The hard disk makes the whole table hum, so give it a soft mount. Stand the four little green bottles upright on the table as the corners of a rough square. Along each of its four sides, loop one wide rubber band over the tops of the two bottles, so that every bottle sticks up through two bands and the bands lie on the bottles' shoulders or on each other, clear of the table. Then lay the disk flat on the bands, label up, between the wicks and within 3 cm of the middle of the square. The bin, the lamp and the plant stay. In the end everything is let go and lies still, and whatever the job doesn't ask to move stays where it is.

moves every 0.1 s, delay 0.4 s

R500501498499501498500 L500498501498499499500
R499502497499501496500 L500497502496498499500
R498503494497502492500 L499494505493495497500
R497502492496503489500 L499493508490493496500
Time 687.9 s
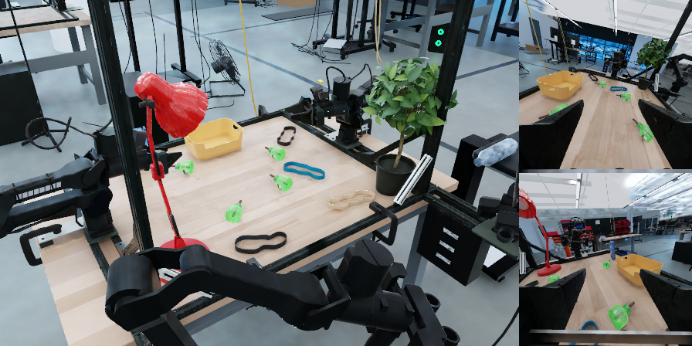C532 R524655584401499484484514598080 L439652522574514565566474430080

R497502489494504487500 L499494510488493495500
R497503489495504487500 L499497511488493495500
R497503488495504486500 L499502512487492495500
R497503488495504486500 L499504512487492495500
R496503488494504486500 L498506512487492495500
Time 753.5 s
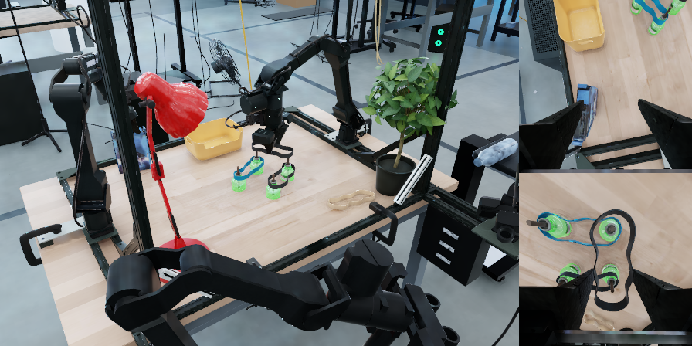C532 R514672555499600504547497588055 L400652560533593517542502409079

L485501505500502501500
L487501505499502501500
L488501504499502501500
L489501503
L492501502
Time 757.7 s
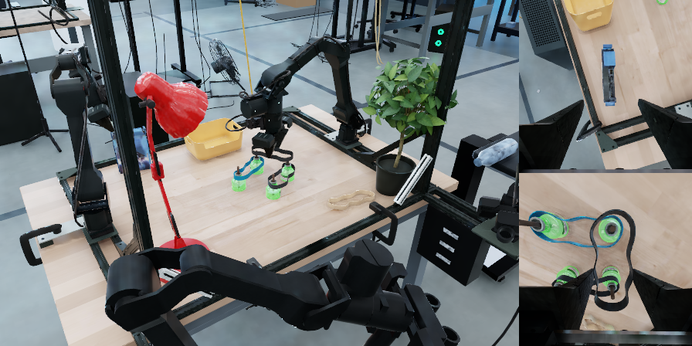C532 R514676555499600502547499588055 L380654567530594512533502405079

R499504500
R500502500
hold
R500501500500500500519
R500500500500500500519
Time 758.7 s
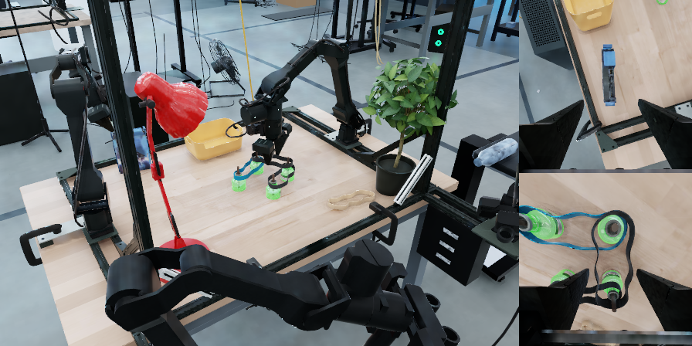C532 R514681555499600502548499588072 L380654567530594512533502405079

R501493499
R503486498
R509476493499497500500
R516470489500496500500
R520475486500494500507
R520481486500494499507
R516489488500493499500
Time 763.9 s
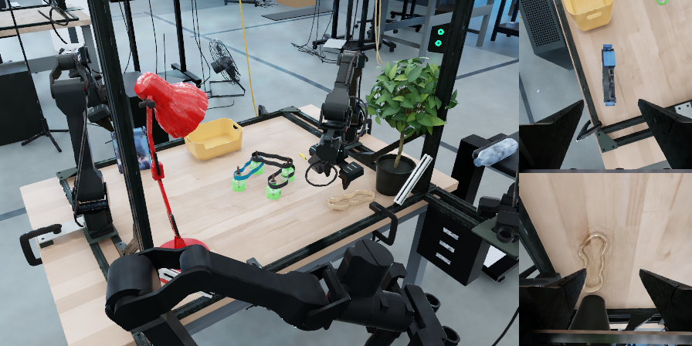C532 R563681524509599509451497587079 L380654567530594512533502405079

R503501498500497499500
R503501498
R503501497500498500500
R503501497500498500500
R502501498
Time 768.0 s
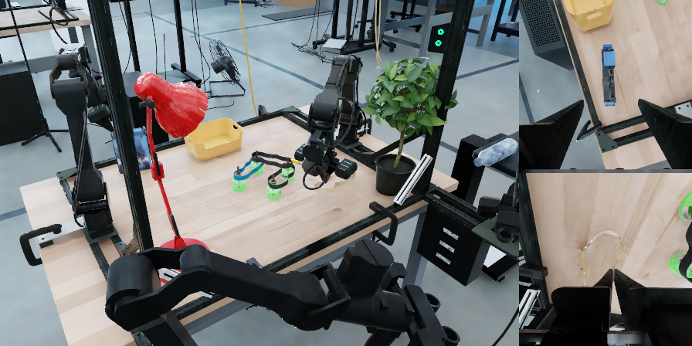C532 R550677525507599512423498564002 L380654567530594512533502405079

R488494501500481501498
R487496501501480501498
R486496502501480501498
R486497501500481500498
R486498501500481500498
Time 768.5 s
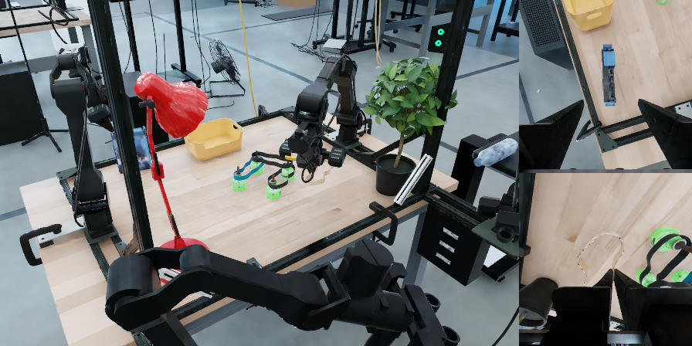C532 R541673527503599513407498537002 L380654567530594512533502405079

R486499502501481501498
R486499502501480501498
R486499501501480501498
R485499501501481501498
R485500501500481501498
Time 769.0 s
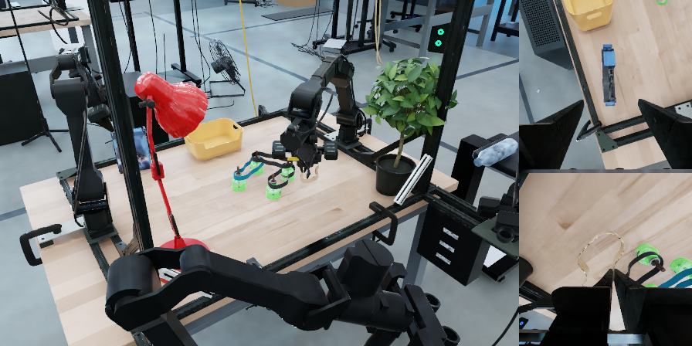C532 R532671528498599513400498501002 L380654567530594512533502405079

R486500501500480500498
R486500501501480500498
R486499502501481501498
R486499501501481501498
R486500501500481501498
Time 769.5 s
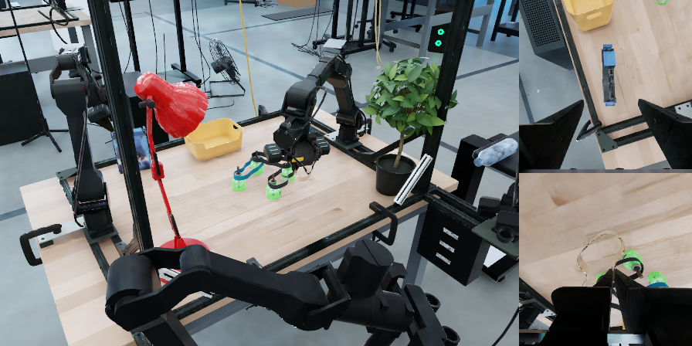C532 R524671529493599512405497468002 L380654567530594512533502405079

R485499501500481500498
R486500501501480500498
R485499501501480501498
R486501501501481501498
R491500501500489501498
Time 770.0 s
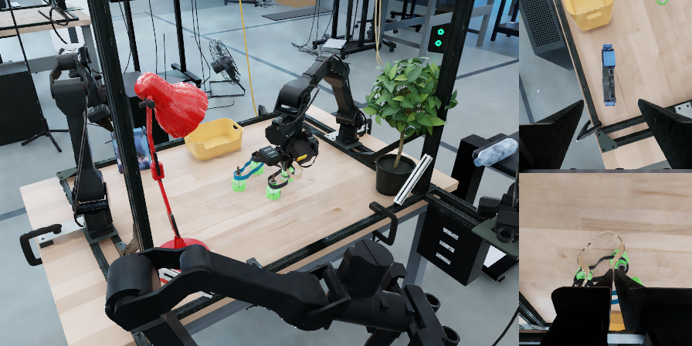C532 R517671529490599509419497441002 L380654567530594512533502405079

R492500502500490500498
R491500501500488500498
R491500501501487500498
R492500501501489500498
R492500500500489501498
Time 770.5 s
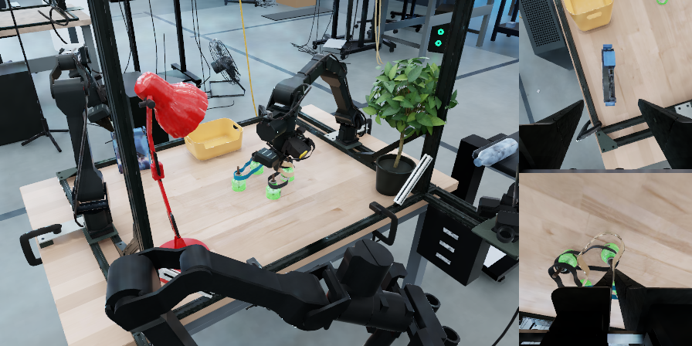C532 R510671529488599506439497421002 L380654567530594512533502405079

R492501500500489501498
R494500501501492500498
R495499501501492500498
R495500500500492500498
R495500500500492500498
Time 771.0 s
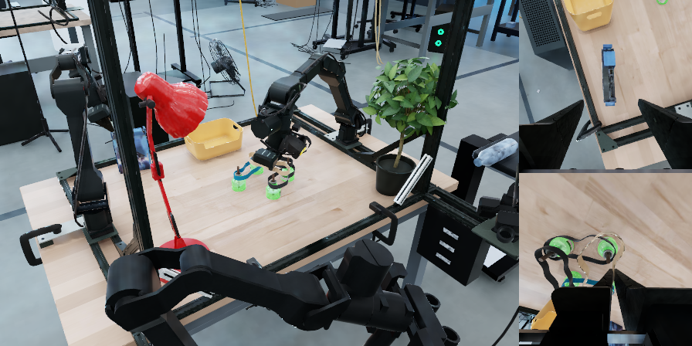C532 R505671529486599504456497410002 L380654567530594512533502405079

R495500500500493500498
R495499501500494500498
R496500500500495500498
R496500501500495500498
R496500500501494500498
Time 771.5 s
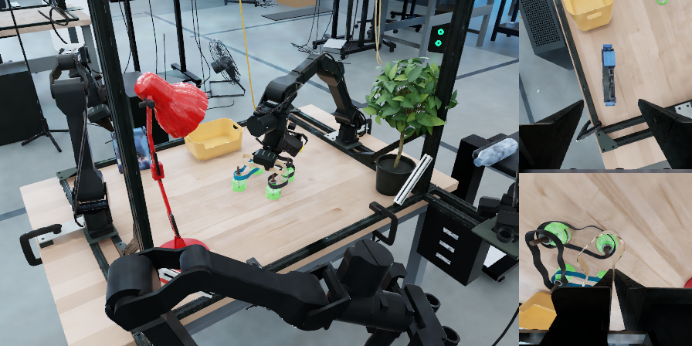C532 R502671529486599502470497405002 L380654567530594512533502405079

R496500501501494500498
R496500500500494500498
R496501501500494500498
R496500500500495500498
R496499500500495501498
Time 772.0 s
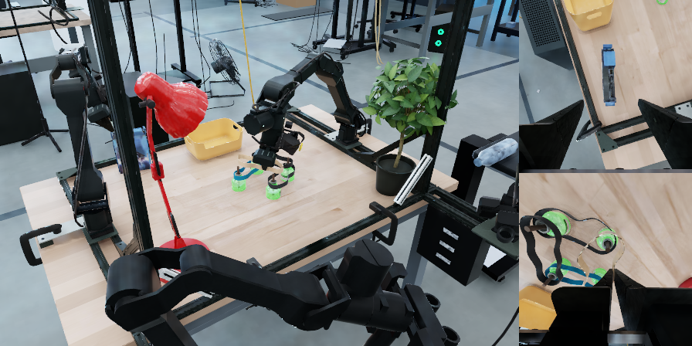C532 R500671529486599500479498402002 L380654567530594512533502405079

R496500500500494501498
R497500501500496500498
R499500501
hold
hold
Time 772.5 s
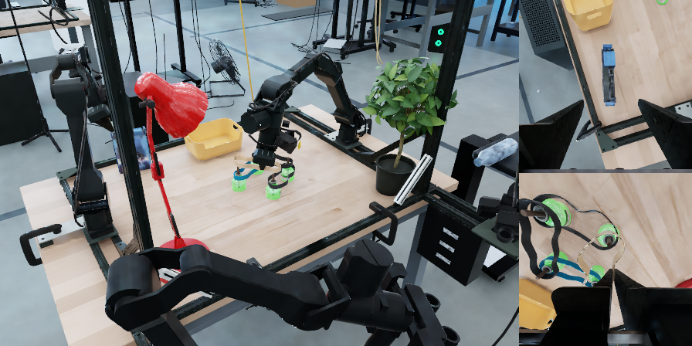C532 R498671529486599499487497401002 L380654567530594512533502405079

hold
hold
hold
R500504499501501499498 L500506500500500500478
R499508499501502498498 L501512501500500500478
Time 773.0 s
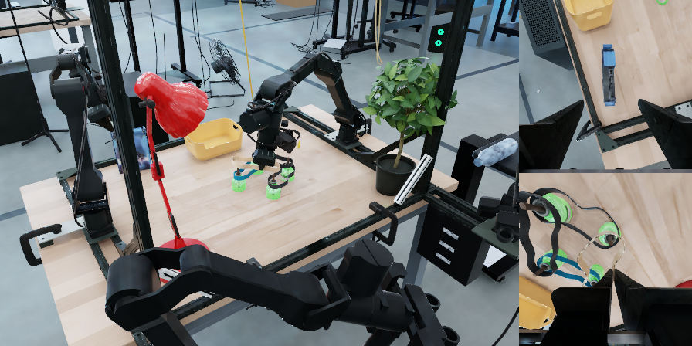C532 R497671529486599498490497401002 L380654567530594512533502405079

R499510499500503498498 L501515501501500500486
R500508500500503498498 L501511501
R500508500 L501511501500500500491
R500510499500502499498 L502512502500500500491
R500512500500503498498 L502515501500500500494
R499509499 L501512501
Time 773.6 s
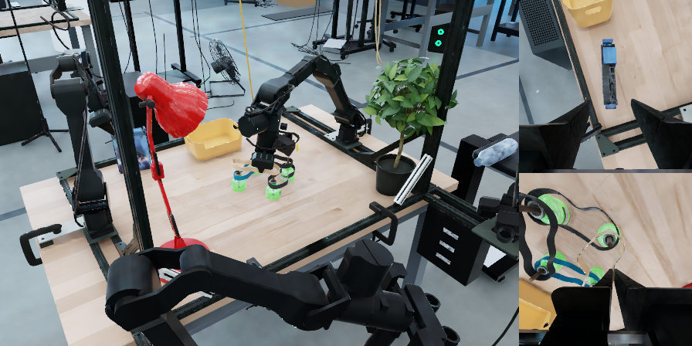C532 R497674528488599499486498401002 L380659568530594513532502405058

R500509500 L501511501
R500509500 L502513501
R500507500 L501509501
R500504500 L501504501
R500502500 L501503500
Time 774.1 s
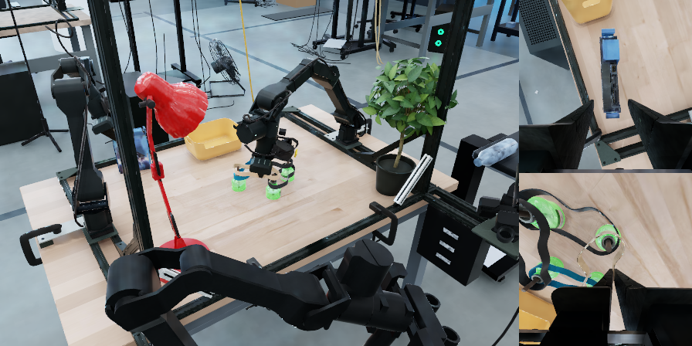C532 R497678529490600500483498401002 L381664568530594513532502405049

L501503499
hold
R500501500500500500525 L500499500500500500460
R500501500500500500525 L500499500500500500460
R500501500500500500519 L500500500500500500464
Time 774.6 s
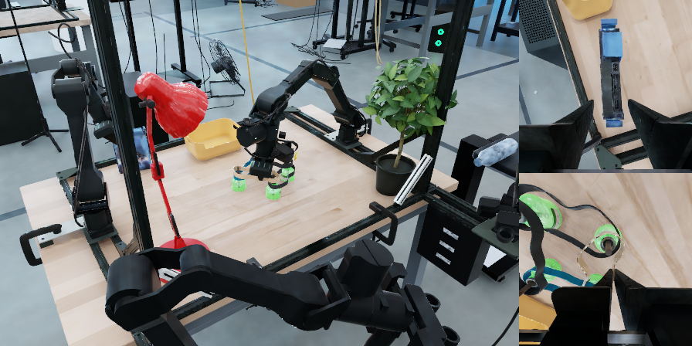C532 R497680528490600500483498401002 L381668568530594512532502405049

L500500501500500500476
L500500500500500500476
L500499500500500500475
hold
R500498500 L501496501501500500490
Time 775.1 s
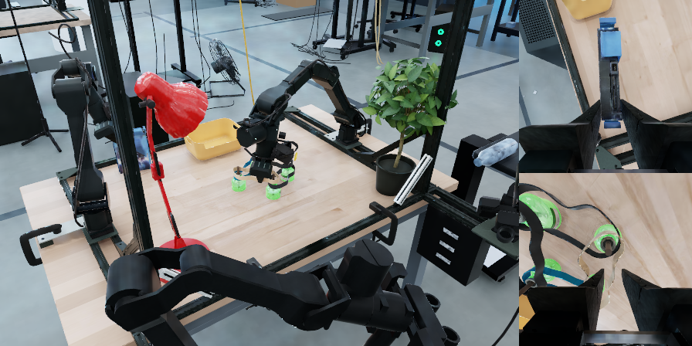C532 R497680528490600500483498401026 L381668568530594512532502405026

R500496500 L501494501
R500492501 L501490501
R500488501 L501487500
R500487502 L503486499502501499490
R500487502499501499500 L505487499503502498490
R500492507497504497500 L509488500504503497490
R500494511496506496500 L511489499505504497490
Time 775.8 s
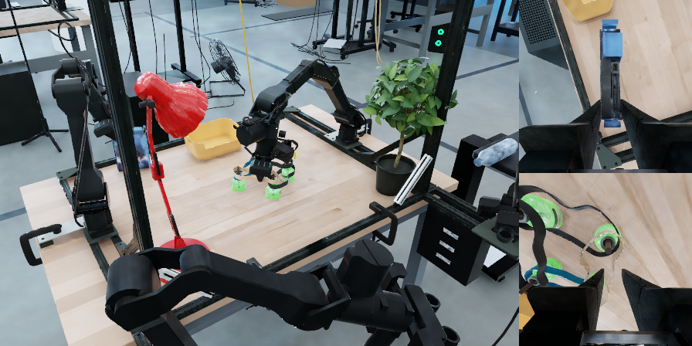C532 R497679528490600500483498401026 L381666568530595513532502405025

R501497513495507496500 L512490499505504498490
R500498513495507495500 L512491498505504498490
R500499514494507495540 L513490498506505497490
R500498514494507495540 L513490499506505497490
R501499514494508495540 L513490499506505497490
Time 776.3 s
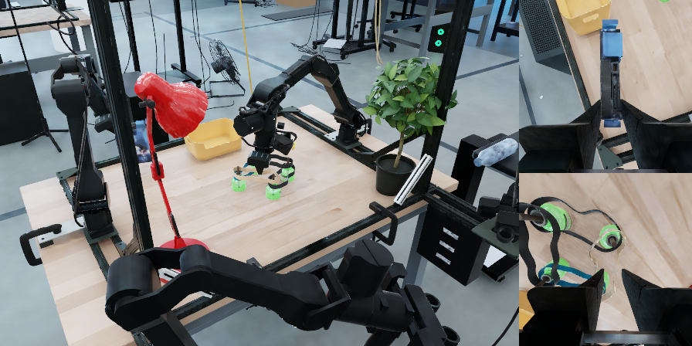C532 R498674532495600495476494403026 L385660568534592517528507404025

R500499514494508495522 L512491499505505497490
R500498514494507495510 L512490498505505497490
R501498514494507495500 L513490498506505498490
R501498514494507495500 L513490498506504497490
R500499513495507495500 L512491499505505497490
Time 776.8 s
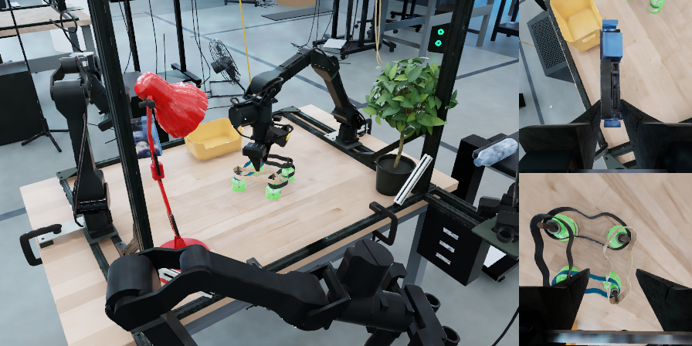C532 R498674540502599485463487408077 L392656568540589522521514403025

R500498513495507495500 L513491499505505497490
R500498514494508494500 L514492499506505498490
R500498515494508494500 L515492498506505497490
R500498513494507495500 L513492498505504497490
R501499514495507495500 L513493499505504497490
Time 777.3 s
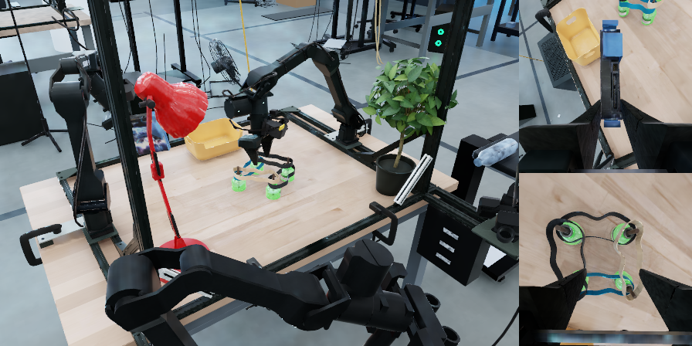C532 R499674547508597476450483415078 L398652567545585526514522403025

R501498514494507495500 L515494499506505497490
R500498514494508495500 L516496498506505497490
R500498513494507495500 L514495498505505497490
R500498513494507495500 L514496498505505497490
R501498514494508495500 L515497498506505497490
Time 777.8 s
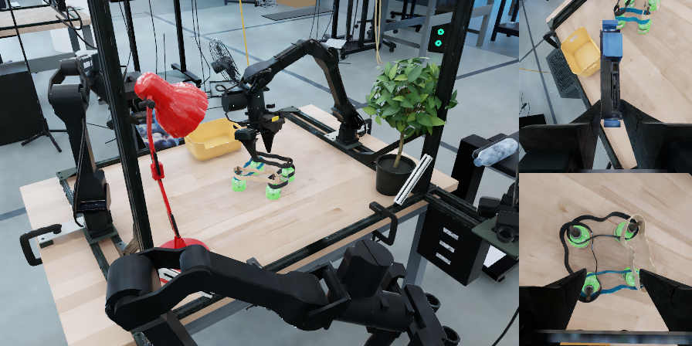C532 R500673554513593464438480424078 L405649567551581530508530405025

R501498515495508495500 L516498498506505497490
R501498514495507495500 L515497498505505497490
R500498513494507495500 L514498499505504497490
R500498514494507495500 L515498498506504497490
R501498515494508495500 L516498498506505497490
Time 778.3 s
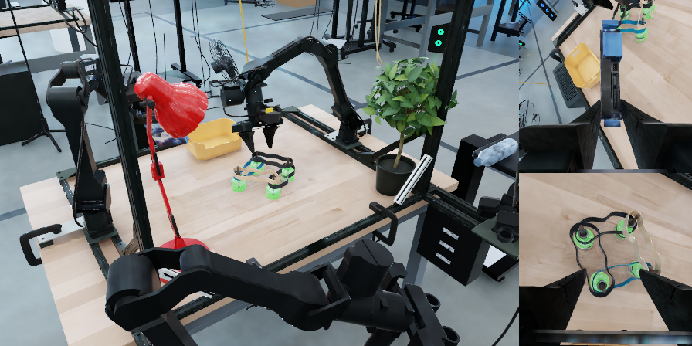C532 R500673561515587453426479436078 L412648566557575532501538408025

R501498514495507495500 L515498498505505497490
R500499513495507495500 L515498498505505497490
R499498514494507495500 L515498498506505497490
R501498514494508494500 L515498498506505497490
R501498513494507495500 L515498498505504497490
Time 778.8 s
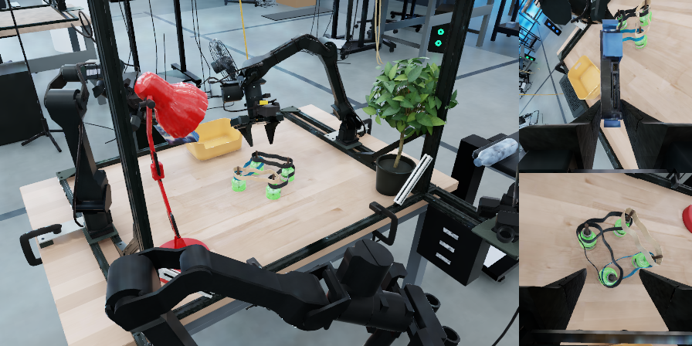C532 R501672567515581444418479447078 L419647565562570534497545411025

R500499513495507495500 L514498499505504498490
R500498514494508495500 L515497499506505497490
R500498515494508495500 L515497498506505497490
R501498514495507495500 L515498498506505497490
R500498514495507495500 L514498498506504497490
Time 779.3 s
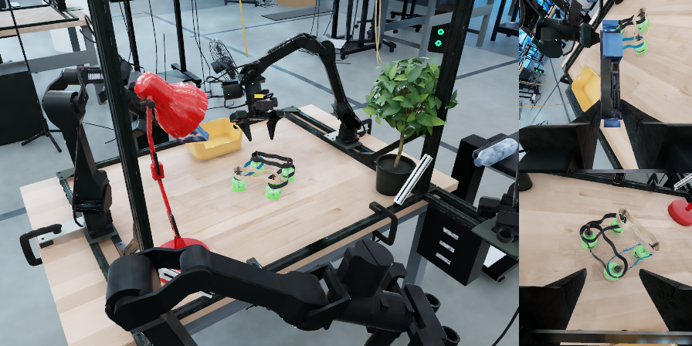C532 R501671574514573433409482462078 L427647565568564535492554416025

R500498514494507495500 L515498498505504497490
R500498515494508495500 L515497498505505497490
R500498513494507495500 L514497498506505497490
R501499513494507494500 L514498498506505497490
R500498514494507495500 L515498498506505497490
